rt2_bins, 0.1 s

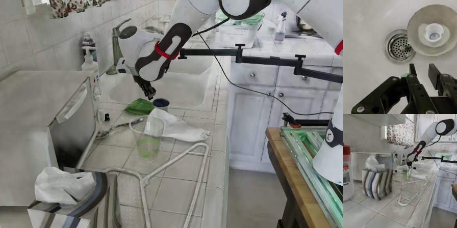R 578 -500 173, -14 -45 -88, -58 76 -30, 27. Camera 453 636 673, 2 -89 -46, -100 -2 0

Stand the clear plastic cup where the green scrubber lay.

0 135 137 140 126 128 135 174
